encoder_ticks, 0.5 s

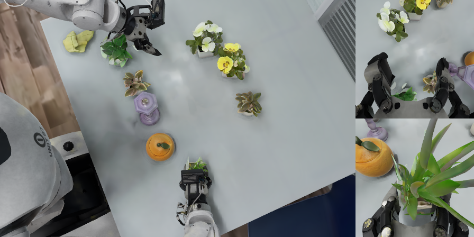R joints -25 -38 -11 -72 -44 -31 -24, 445 -152 57, 31 86 -41, 94 -34 0, 51. L joints 45 -24 -44 -115 20 14 -45, 494 239 240, 65 -31 -70, -42 -91 0, 86. Camera 348 -233 1191, 10 22 -97, 91 -41 0
1761,1618,1926,1225,1552,1696,1779,51,2564,1774,1545,745,2270,2212,1537,86

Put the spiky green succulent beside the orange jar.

1736,1709,1908,1083,1525,1752,1779,10,2564,1774,1545,745,2270,2212,1537,85
